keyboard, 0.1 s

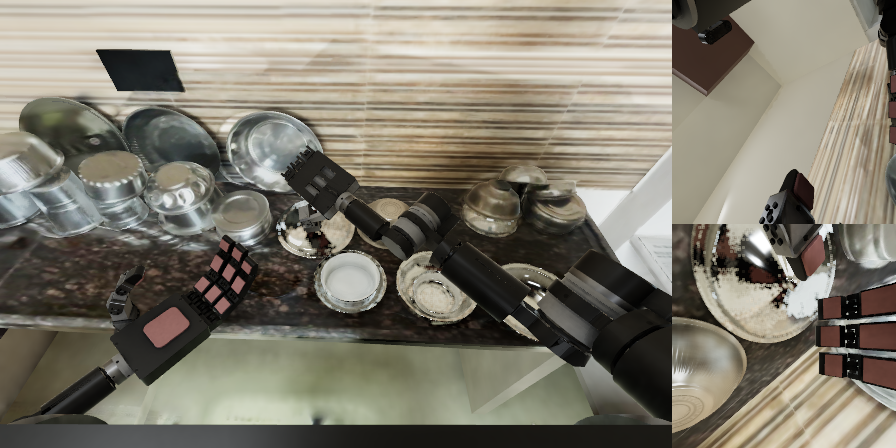R -65 603 603, -76 64 10, 9 -4 99, 46, tips -24 92 161, -31 137 165, -36 159 142, -33 178 115. L -313 481 315, -22 -39 90, -97 18 -16, 118, tips -32 -93 163, 55 -218 212, 50 -244 186, 47 -261 153. Base. Camera 685, 0 75 66, 100 1 0

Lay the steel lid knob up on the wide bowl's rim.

R> a1 f6 w1 x1 L> x1
